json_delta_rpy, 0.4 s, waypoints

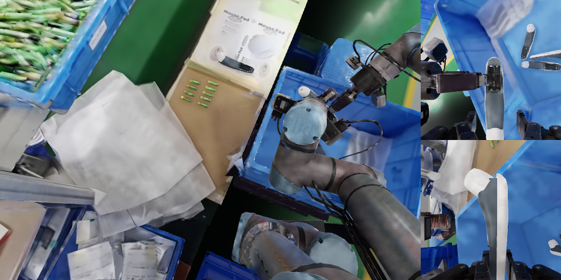R 408 132 147, -48 63 -62, 47 -41 -78, 23. L 407 197 213, 48 -41 -78, -46 63 -62, 56. Camera 103 494 903, 27 1 -96, 1 -100 -1

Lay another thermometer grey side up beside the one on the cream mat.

{"right": {"position": {"x": 0.0, "y": -0.1, "z": -0.3}, "grip": 0.00}, "left": {"position": {"x": 34.5, "y": -30.3, "z": -60.5}, "rotation": {"roll": 0.5, "pitch": 0.5, "yaw": 0.5}}}
